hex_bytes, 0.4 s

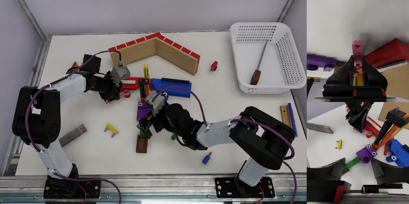R -57 858 427, -77 32 55, 59 3 81, 89. L -179 893 548, 58 76 30, -47 1 88, 18. Camera 929, -3 87 50, 100 3 0

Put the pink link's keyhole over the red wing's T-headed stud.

8008008008008008000008087A47F86CD80A675FFF
